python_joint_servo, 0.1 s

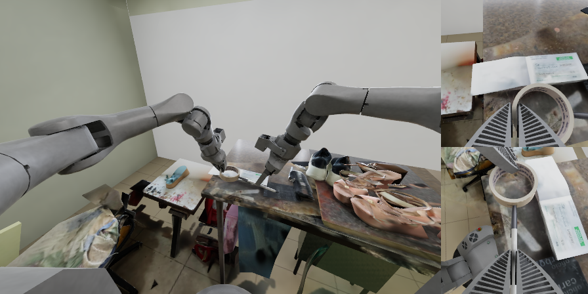R joints 10 -55 -95 -103 74 -65 19, 321 -140 102, 21 30 -93, 83 -56 1, 6. L joints 8 31 74 -81 -112 60 41, 422 17 99, 44 -24 -87, -48 -88 0, 9. Base. Camera -225 23 551, 89 0 -46, 0 -100 0
right.servo_j([0.175, -0.961, -1.666, -1.805, 1.288, -1.131, 0.331])
right.gripper.move(0.006)
left.servo_j([0.146, 0.539, 1.290, -1.419, -1.955, 1.056, 0.722])
left.gripper.move(0.009)
base.move(0.000, 0.000, 0.000)

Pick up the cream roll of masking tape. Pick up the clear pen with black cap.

right.servo_j([0.178, -0.974, -1.670, -1.810, 1.280, -1.123, 0.346])
right.gripper.move(0.000)
left.gripper.move(0.000)
